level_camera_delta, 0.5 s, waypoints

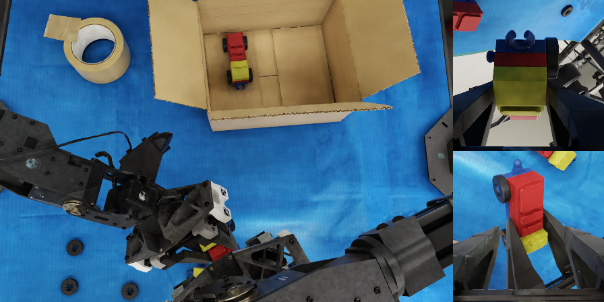R 13 459 -51, -3 100 5, -87 0 -50, 49. L -2 519 -22, 67 67 -32, 73 -52 45, 31. Camera 681, 2 98 21, 100 -2 0

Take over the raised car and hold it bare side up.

R504513504501493499501 L504494499475496556489
